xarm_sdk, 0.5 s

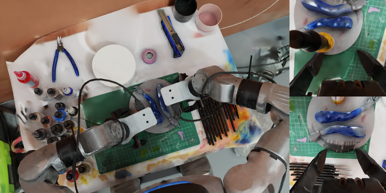R 240 -119 17, -2 34 -94, 100 3 -1, 70. L 196 21 15, 6 -39 -92, -99 -17 0, 82. Camera 140 13 866, 15 -4 -99, -28 -96 0
right.set_servo_cartesian([240.1, -119.3, 17.4, -179.5, -20.1, 91.8])
right.set_gripper_position(725)
left.set_servo_cartesian([196.1, 20.6, 14.6, 179.8, -23.5, -80.4])
left.set_gripper_position(843)

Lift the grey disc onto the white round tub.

right.set_servo_cartesian([238.5, -108.7, 18.4, -179.5, -21.7, 92.1])
right.set_gripper_position(722)
left.set_servo_cartesian([195.0, 13.7, 18.2, 179.5, -24.6, -80.7])
left.set_gripper_position(850)
